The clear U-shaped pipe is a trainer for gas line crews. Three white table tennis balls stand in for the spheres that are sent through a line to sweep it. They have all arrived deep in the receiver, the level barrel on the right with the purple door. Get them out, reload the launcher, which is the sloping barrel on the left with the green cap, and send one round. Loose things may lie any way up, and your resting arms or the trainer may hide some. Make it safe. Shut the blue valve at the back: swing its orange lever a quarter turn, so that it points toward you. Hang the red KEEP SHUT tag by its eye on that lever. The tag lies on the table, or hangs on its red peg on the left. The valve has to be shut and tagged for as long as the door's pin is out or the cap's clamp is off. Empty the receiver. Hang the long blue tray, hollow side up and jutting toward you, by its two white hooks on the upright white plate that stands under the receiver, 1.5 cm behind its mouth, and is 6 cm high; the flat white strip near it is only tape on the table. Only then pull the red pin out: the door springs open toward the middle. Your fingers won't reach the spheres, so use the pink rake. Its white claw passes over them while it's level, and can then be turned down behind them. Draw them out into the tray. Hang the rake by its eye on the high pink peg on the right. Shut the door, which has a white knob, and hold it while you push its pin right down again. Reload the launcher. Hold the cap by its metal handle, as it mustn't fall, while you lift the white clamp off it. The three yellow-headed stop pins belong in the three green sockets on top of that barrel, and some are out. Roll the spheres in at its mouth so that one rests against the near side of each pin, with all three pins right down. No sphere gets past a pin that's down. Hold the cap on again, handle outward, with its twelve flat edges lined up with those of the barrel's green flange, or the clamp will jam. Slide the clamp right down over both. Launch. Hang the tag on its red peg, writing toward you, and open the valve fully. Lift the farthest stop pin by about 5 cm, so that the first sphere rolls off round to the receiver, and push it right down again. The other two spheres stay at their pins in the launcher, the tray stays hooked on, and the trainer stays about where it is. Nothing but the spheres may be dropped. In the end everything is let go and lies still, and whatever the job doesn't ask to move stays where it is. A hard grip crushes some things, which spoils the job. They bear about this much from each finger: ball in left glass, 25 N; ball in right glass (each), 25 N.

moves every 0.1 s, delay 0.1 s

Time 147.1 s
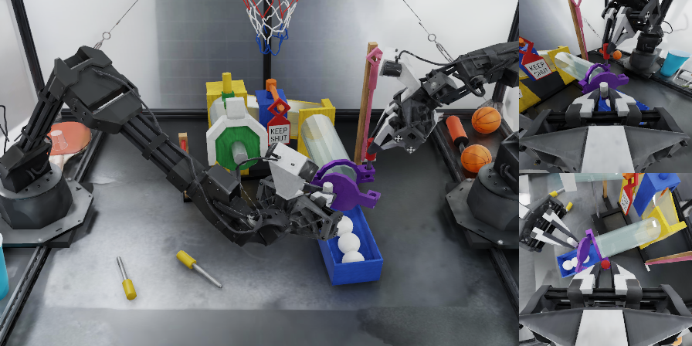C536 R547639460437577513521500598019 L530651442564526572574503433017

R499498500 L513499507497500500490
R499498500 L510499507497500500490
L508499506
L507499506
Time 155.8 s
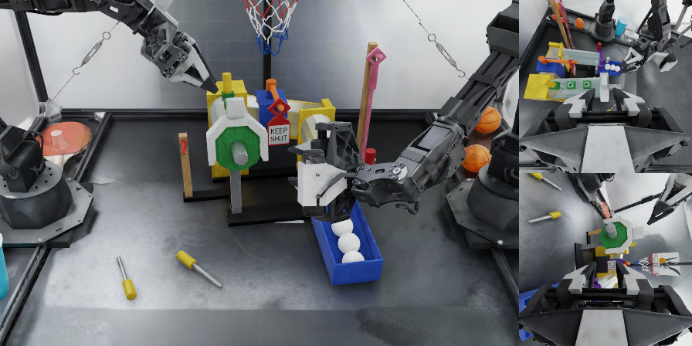C536 R508630432434532568498409541042 L480605453573569496513481403039

R477486491514498502500 L503506497
R485487496509499502500 L503506497
R488489503506500502500 L503506497
R489489508504501502500 L503506497
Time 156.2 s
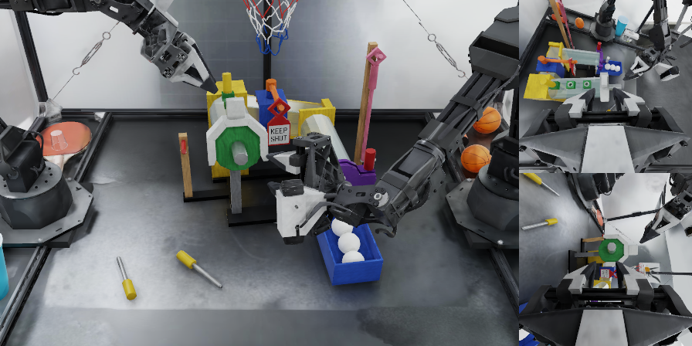C536 R500629428432522570495404526042 L480605453572569496513481403039

R489490510503501502500 L503506497
R491490509502501502500 L502506498
R493490508 L502505499
R493490507 L501503499
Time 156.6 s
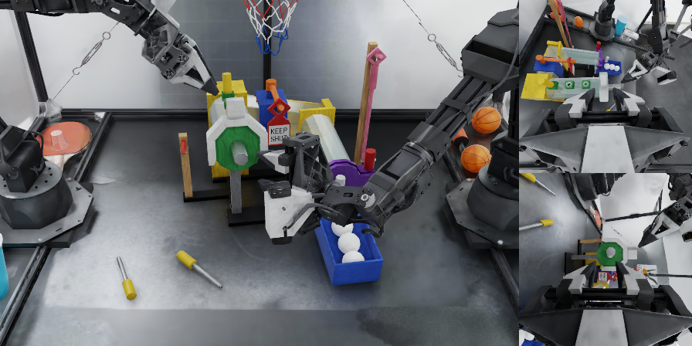C536 R496629430432520570495403523042 L480605452572569495513480403039

R493491507502501502500 L501503500
R494490507502501502500 L501502500
R497490506 L501502500
R499489505 L501502500
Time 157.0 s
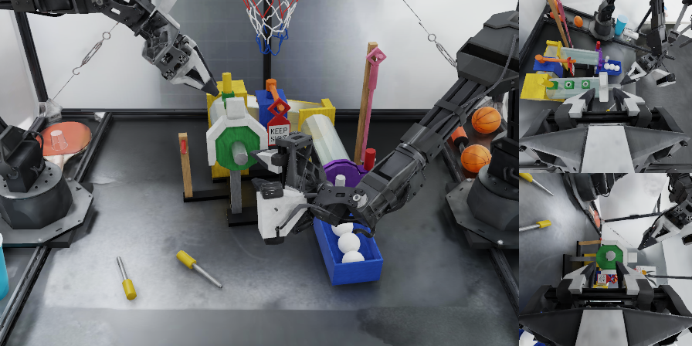C536 R494629431432519571495403522042 L480606452572569495513480403039

R500490504 L501502500
R500489504 L501502500
R501490504
R501489503
R501489503
R501489503
R501489504
R501490504
R501491503
R501491504
R501491504
R501491503
R501491503
R501491503
R501491503
R501491503
R502492503
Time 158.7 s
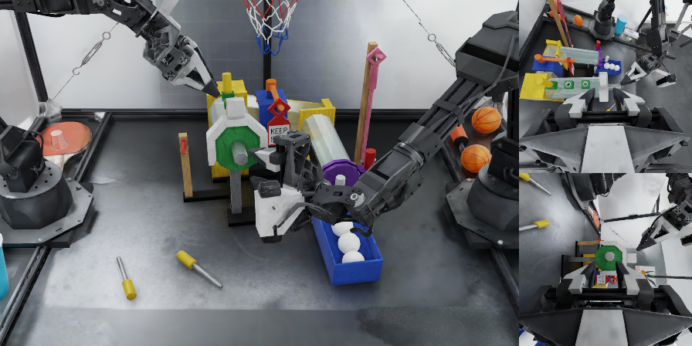C536 R493629431432518571496402521042 L480606452572569495513480403039

R502492502
R501494501
R501495501
R501495501
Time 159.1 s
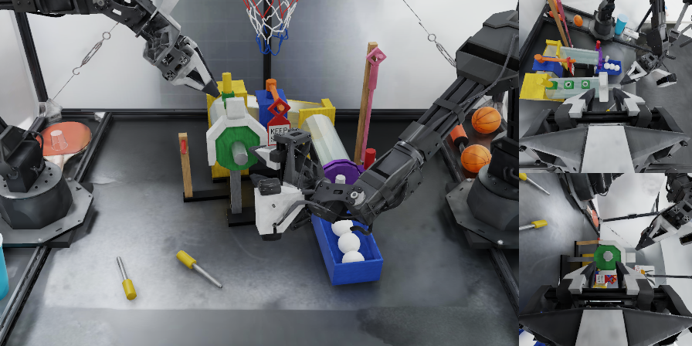C536 R493628432432518571496402521042 L480606452572569495513480403039

R501495501
R501495501
R501495501
R501497501
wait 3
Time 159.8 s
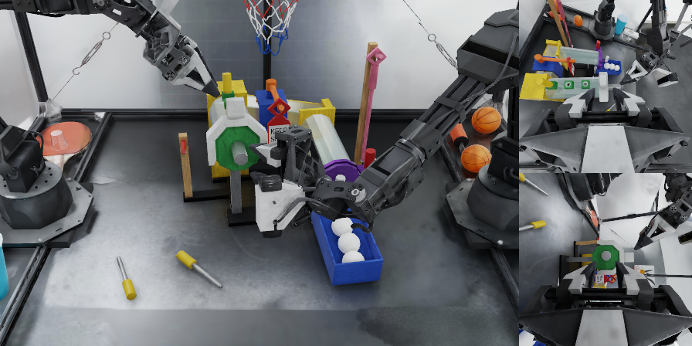C536 R493627432432518571497402521042 L480606452572569495513480403039

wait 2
L506508500
L513516499500499501500
R495502506 L517520499
R490503511 L516518499
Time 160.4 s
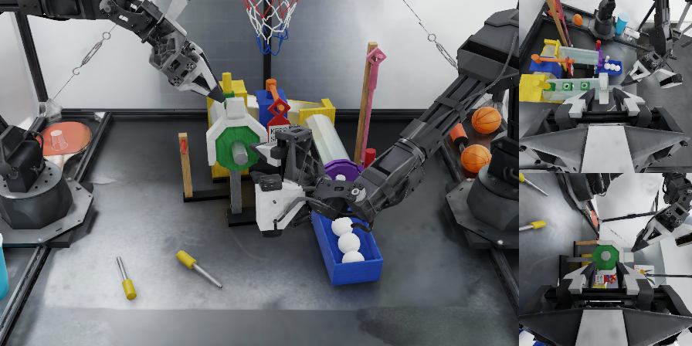C536 R493626432432517571497402521042 L484610452571570496513480403039

R488504513 L513514499
R491505509 L509509499
R492506505 L506506500
R492506503 L504505500
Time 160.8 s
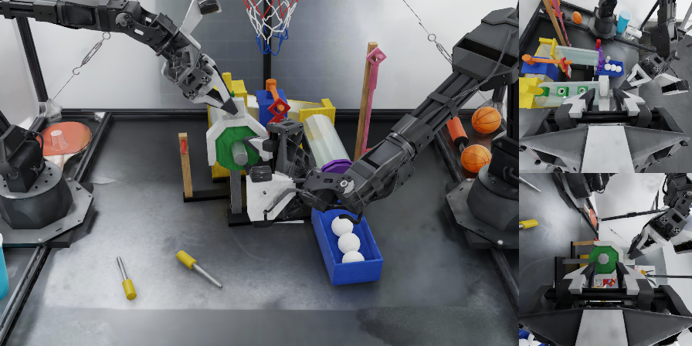C536 R490626437433517572498402521042 L488614451571570496513480403039

R492507503 L504504500
R491507504 L504504500
R492507503 L503503500
R494508500 L502501501
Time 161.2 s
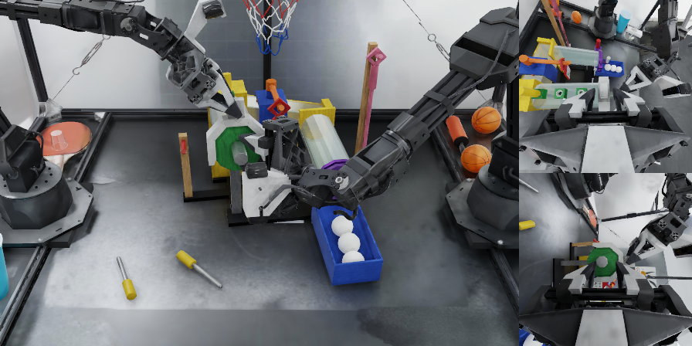C536 R488626439432517572498402522042 L489616451571570496513481403039

R496508498
R497508496500499500481 L499497500500501499481
R497508496501500499481 L498494499500501499481
R498505497500500499466 L498494500501501499469
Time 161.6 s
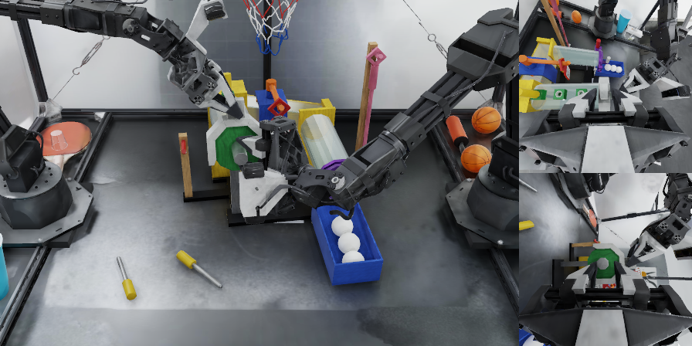C536 R488628439432517571498402521025 L490616451571570495513480403023

R499503497500500500475 L498494500501501499478
R499502498501500500479 L499495500500500499485
R499502498501500500479 L499495500501500499485
R499502498500500500479 L499495500501501499485
R499502498 L499495500
R499502498 L499495500
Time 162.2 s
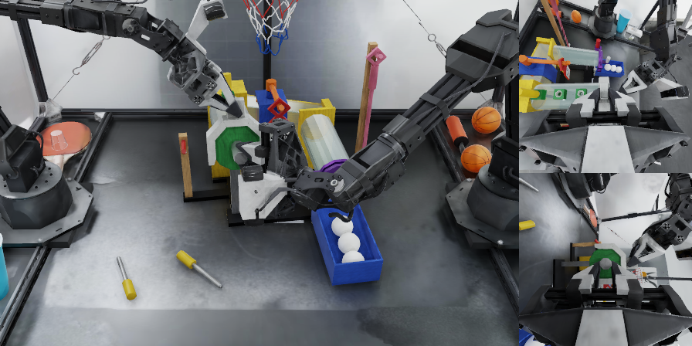C536 R488628439432517572498402521022 L490616451571570495513480403016

R499502498 L499495500
R499502498 L499495500
R499502498 L499495500
R499502498 L499495500
R499502498 L499495500
R500501498 L499495500
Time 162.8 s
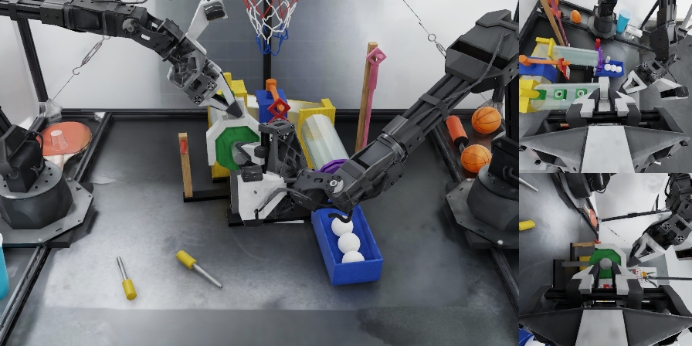C536 R487628439433517572498402521022 L490616451571570495513480403016

R500501498 L499495500
L499495500
L499496500
L499496500
L500497500
L500496500
L500497500
L500497500
L500497500
L499497500
L499497500
L500497500
L499486502500500498490
L499476503500500497490
L499469505500500497490
L499467506500499497490
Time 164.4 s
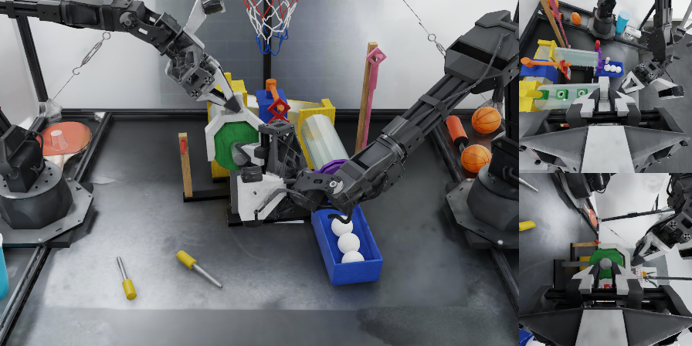C536 R487628439433517572498402521022 L489612452571570495512481403016

L500464507
L500461507
L502462508
R500499503 L503466507498499500490
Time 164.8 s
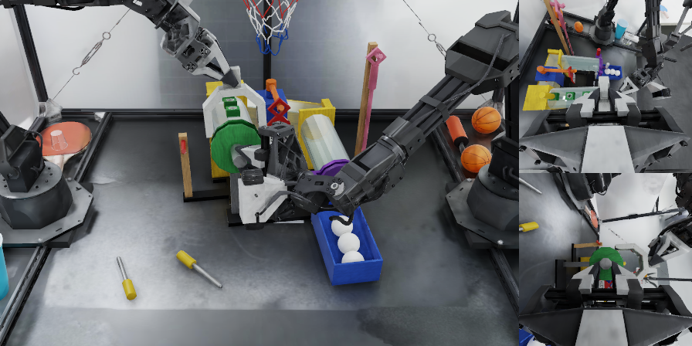C536 R487629437432518571497402521022 L488600454572569496512482402016

R499498504 L503473506
R500499504 L503479504
R500499504 L503489502
R500499504 L503499501
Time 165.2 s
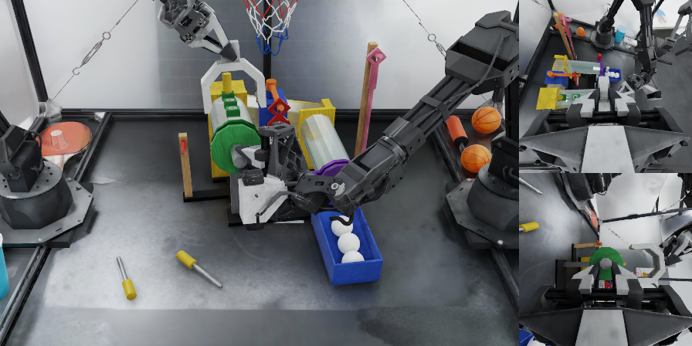C536 R487629437432518571497402521022 L488592456572569496512482402016

R500499504 L503502500
R500499504 L503502500
R500499503 L503502500
R500499504 L503502500
R500499503 L503503500
R500499502 L503503500
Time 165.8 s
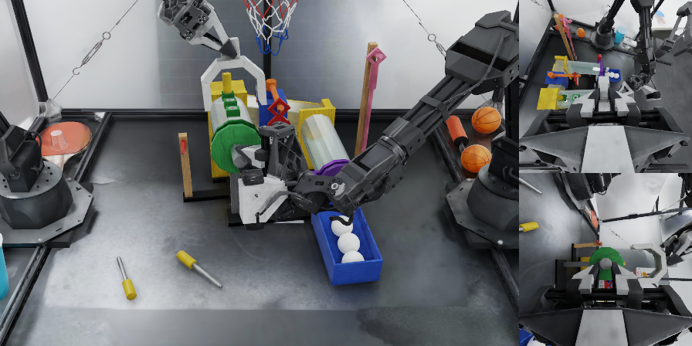C536 R487629438432517571497402521022 L488592456572569496512481403016

R500499502 L503503500
L502503499
L502503499
L502503500
L502503500
L502503499
L502503499
L502503500
L502503500
R501497490 L502503499
R503495481 L502503499
R506502474493500500490 L503503500
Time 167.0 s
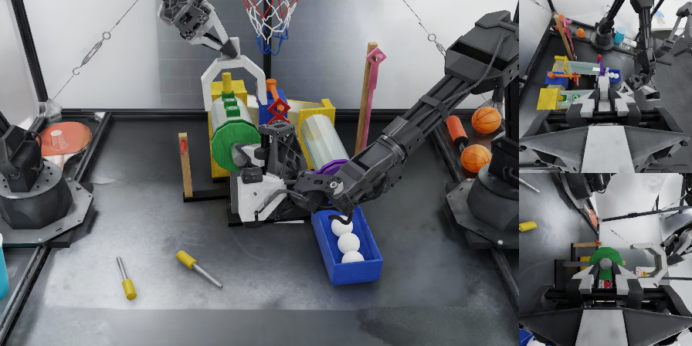C536 R488628438433517572499402522022 L488592456572569496512481403016

R509510470486500500490 L502503500
R509517477481501501490 L494501497499498503490
R509519484478502502490 L485499496498496505490
R508517489479502502490 L473497493497493507490
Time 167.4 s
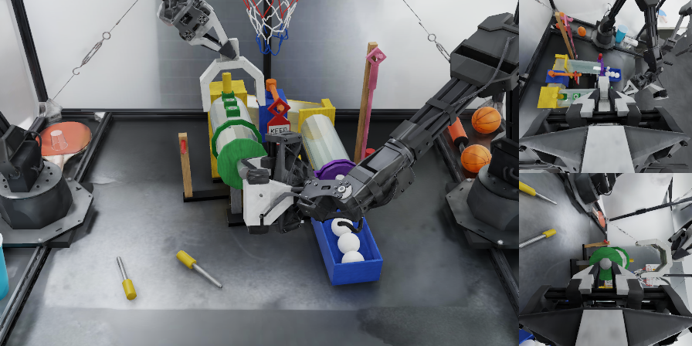C536 R490633430434530569500409541022 L486593457570572498516481403016

R508514490481503502490 L464494490497491508490
R508508492485502501490 L467494491498493507490
R508508492485502501490 L467500494499491508490
R508509491483503502490 L464505496499489509490
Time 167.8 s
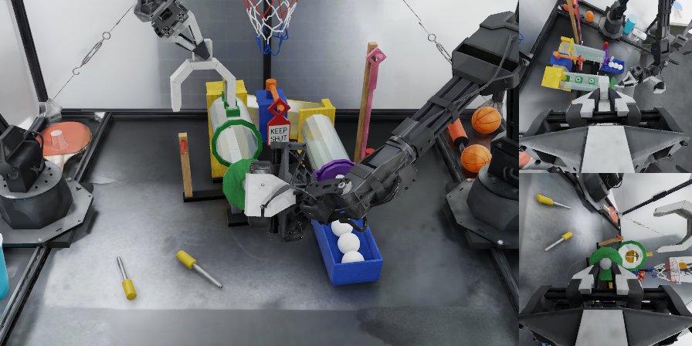C536 R492638429437543564504419558022 L474592456562578503529481406016

R508508493485503502490 L468508497500490508490
R508508493485503502490 L469518499501489508490
R508509492484504502490 L470526503502488509490
R507508494486504501490 L473526503502489508490
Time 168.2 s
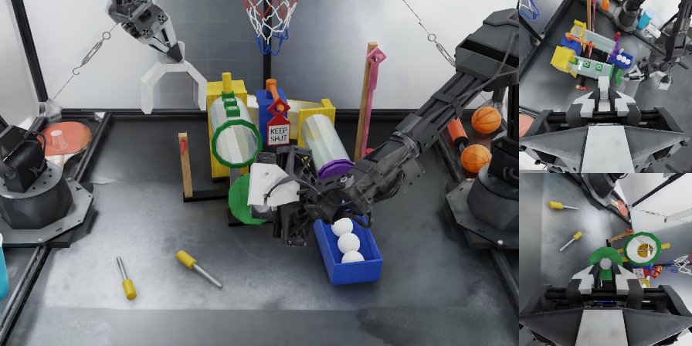C536 R494642427438552559508429570022 L464594456556582511543483411016

R507507495486504501490 L475529505503489508490
R507507495486504502490 L476534508503488507490
R507508495485505502490 L477537509504488507490
R507509495486505502490 L480539511505488506490
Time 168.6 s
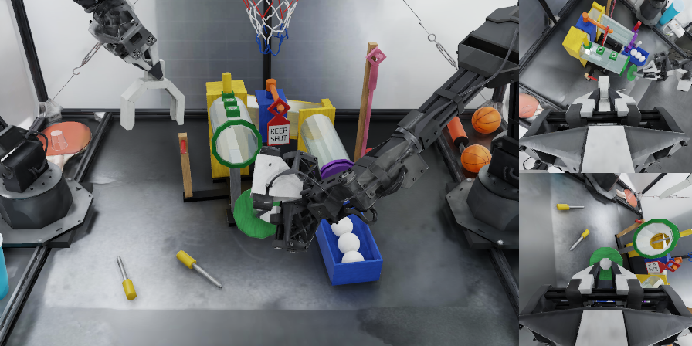C536 R497646425441560554514442581022 L454603459547586520557488419016

R507508495486505501490 L482540512506488505490
R507508495486505501490 L483541513506488505490
R505504496490503501490 L489529508505493504490
R505504496490504501490 L490529509505494503490
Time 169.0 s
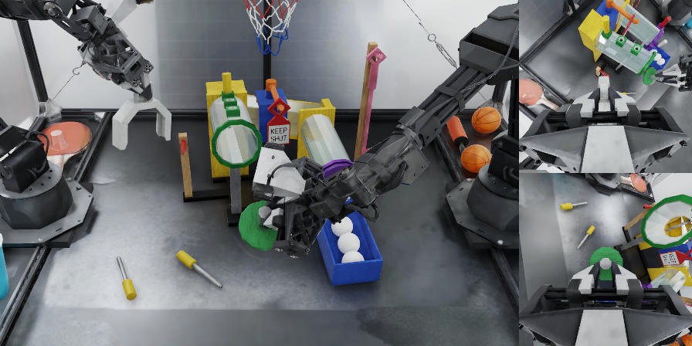C536 R498650423443567547521456587022 L448615464540587531569494428016

R506506496488505501490 L490534512506492502490
R506508495487506502490 L488540514507490502490
R504504497491503501490 L492528509506493502490
R505505496491503501490 L492528510506494501490
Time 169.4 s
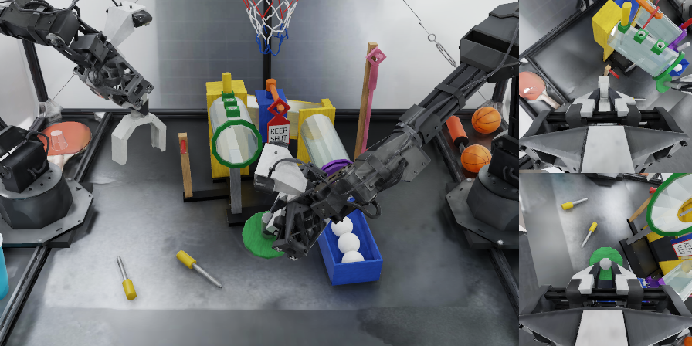C536 R500653422445572542528468591022 L444625468535585539576498435016

R506506495488505501490 L491533514508492500490
R506508495486506501490 L489539517509491499490
R505505497491504501490 L492528512507495500490
R505505496491504501490 L492528513507495499490
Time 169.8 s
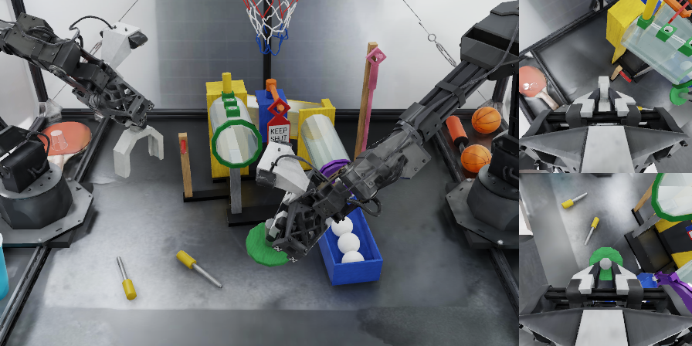C536 R501657422447577536535481592022 L441636473533581549583500444016

R506507495489505501490 L491532516509493498490
R506509494487506501490 L489537518510492497490
R506515495488506501490 L490538514509495498490
R505519496490505501490 L493535509507498500490
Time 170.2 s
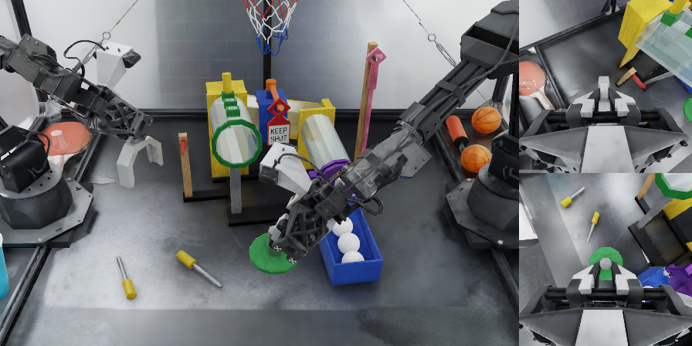C536 R503661420449580530542493590022 L438647479532575558588498453016

R505520496492503500490 L495531506505499501490
R503517497495502499490 L496522504504500502490
R503519498 L496519503504501502490
R503519500 L497517502503501502490
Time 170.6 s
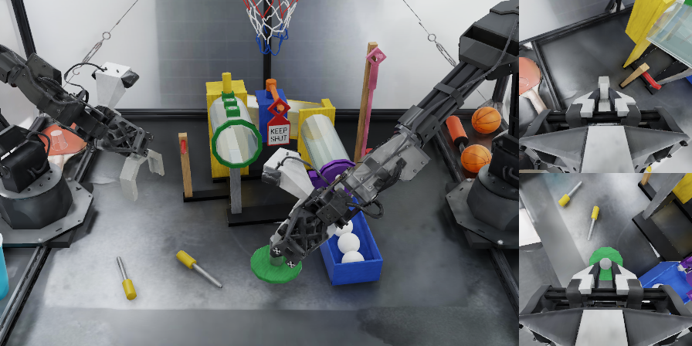C536 R504664419449582526546501589022 L438653480533573560589498454016

R503518500 L497516502503501503490
R502517500 L497514502503501503490
R502516500 L496513502503500503490
R502515500 L496513502502500503490
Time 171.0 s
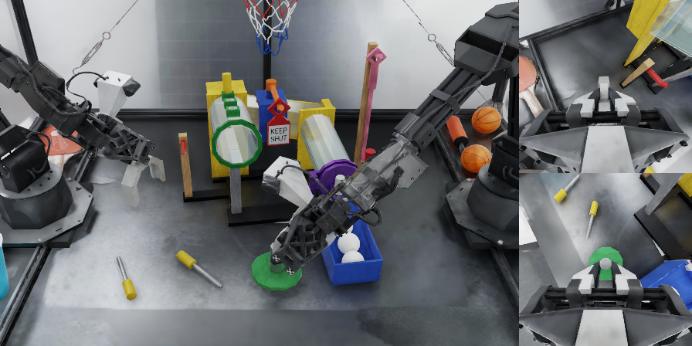C536 R504668419449582526547501588022 L438657480533573560589498454016

R503514500 L496512502502501502490
R503514500 L496512502502500502490
R503512500 L495510502502500503490
R503508500 L495507503503500503490
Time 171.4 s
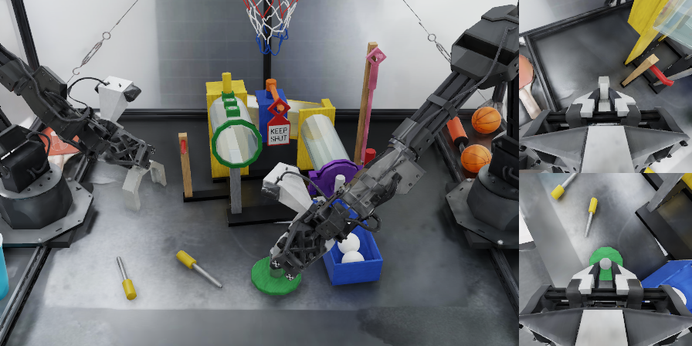C536 R504671419449582526547501588022 L438660479533573560589498454016

R503507500 L495505503503500502490
R503506500 L495504503503500502490
R503506500 L495505502502500503490
R503506500 L496505502502500503490
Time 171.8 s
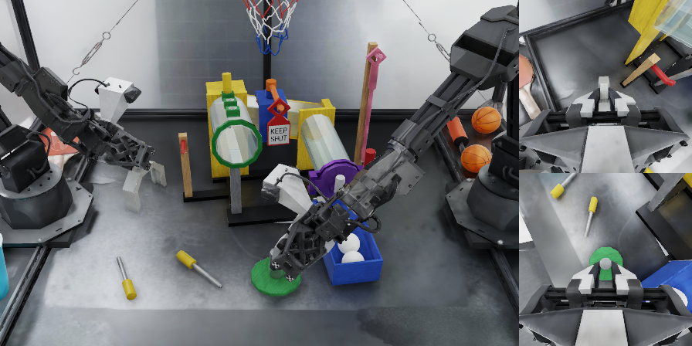C536 R504672419449582526546501589022 L438660480533573560589498454016

R503506500 L495505502502500503490
R503506500 L495504502502500503490
R503506500 L495504502502500503490
R503505499 L496504503503500502490
R502503499 L496504503503500502490
R501502500 L496504502503501503490
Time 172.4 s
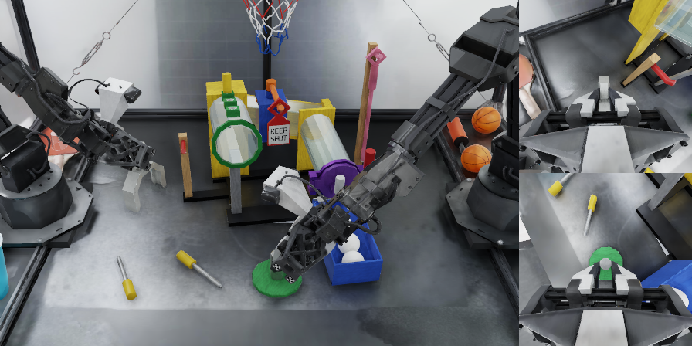C536 R504673419449582526546501589022 L438660480533573560589498454016

R501502501 L495504502502501503490
R501502500 L495504502502500503490
L495505502502500503490
L495504502502500502490
